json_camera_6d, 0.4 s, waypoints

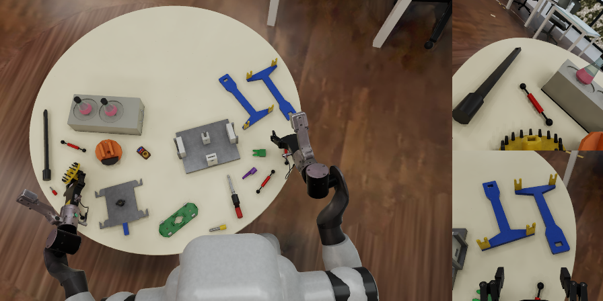R 195 -61 1117, -19 -57 80, 97 -25 5, 71. L -520 94 1193, -17 -70 69, 73 -56 -39, 36. Camera 1176, -2 -33 -94
{"right": {"position": [0.195, -0.061, 1.117], "rotation": [-0.176, -0.783, -0.597, 0.966, -0.253, 0.047], "gripper": 0.071}, "left": {"position": [-0.520, 0.094, 1.193], "rotation": [-0.661, -0.439, -0.609, 0.731, -0.561, -0.389], "gripper": 0.036}}

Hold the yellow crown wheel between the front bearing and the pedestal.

{"right": {"position": [0.195, -0.061, 1.117], "rotation": [-0.176, -0.783, -0.597, 0.966, -0.253, 0.047], "gripper": 0.071}, "left": {"position": [-0.521, 0.092, 1.193], "rotation": [-0.664, -0.437, -0.606, 0.728, -0.561, -0.394], "gripper": 0.000}}
